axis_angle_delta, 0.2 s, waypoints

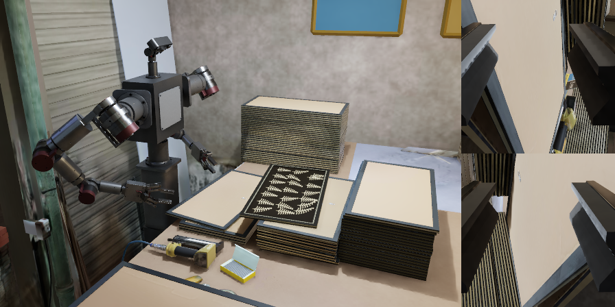R 109 -196 112, 83 50 -26, -22 -15 -96, 38. L 151 222 103, 80 -53 -29, 25 -15 96, 38. Camera 935 -1678 932, -32 88 -34, 94 34 0

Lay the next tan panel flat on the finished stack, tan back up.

right position: -0.8 0.3 -0.4; rotation: -0.19 0.98 -0.04 0.9; gripper: 3.8
left position: -0.6 -0.5 -0.2; rotation: 0.18 0.96 -0.20 0.4; gripper: 3.8
